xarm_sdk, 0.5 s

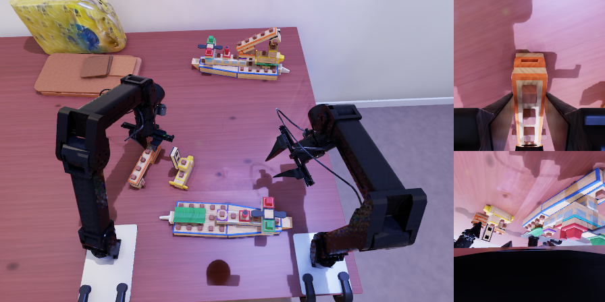R 208 -153 165, -19 71 -68, -90 -40 -17, 49. L 319 233 47, -25 8 -96, -29 -96 0, 31. Camera -110 -43 851, 47 2 -88, 4 -100 0
right.set_servo_cartesian([207.8, -153.2, 165.1, -165.7, 45.8, -55.5])
right.set_gripper_position(470)
left.set_servo_cartesian([319.3, 233.1, 47.3, -180.0, 15.3, -16.7])
left.set_gripper_position(302)

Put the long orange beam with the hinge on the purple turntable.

right.set_servo_cartesian([208.1, -153.2, 165.1, -165.7, 45.8, -55.5])
right.set_gripper_position(482)
left.set_servo_cartesian([302.9, 230.1, 100.3, -179.9, 15.4, -29.5])
left.set_gripper_position(0)
